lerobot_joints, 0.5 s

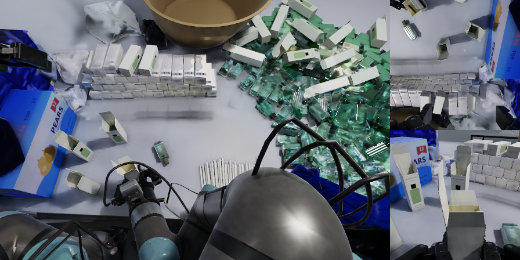R joints 153 -57 136 -221 -116 199, 241 204 76, 72 43 -55, 52 -86 0, 40. L joints 71 -126 113 -102 -82 -16, 374 352 402, 44 -1 -90, 2 100 0, 88. Camera 70 -6 756, 43 3 -90, 3 -100 -2
{"right_j1.pos": 152.9, "right_j2.pos": -57.5, "right_j3.pos": 135.9, "right_j4.pos": -220.9, "right_j5.pos": -116.0, "right_j6.pos": 198.7, "right_grip.pos": 46, "left_j1.pos": 71.2, "left_j2.pos": -125.8, "left_j3.pos": 113.0, "left_j4.pos": -102.5, "left_j5.pos": -82.4, "left_j6.pos": -15.6, "left_grip.pos": 100}

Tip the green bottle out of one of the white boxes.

{"right_j1.pos": 153.8, "right_j2.pos": -52.2, "right_j3.pos": 134.4, "right_j4.pos": -228.9, "right_j5.pos": -117.9, "right_j6.pos": 197.4, "right_grip.pos": 46, "left_j1.pos": 71.2, "left_j2.pos": -125.8, "left_j3.pos": 113.0, "left_j4.pos": -102.5, "left_j5.pos": -82.4, "left_j6.pos": -15.6, "left_grip.pos": 100}
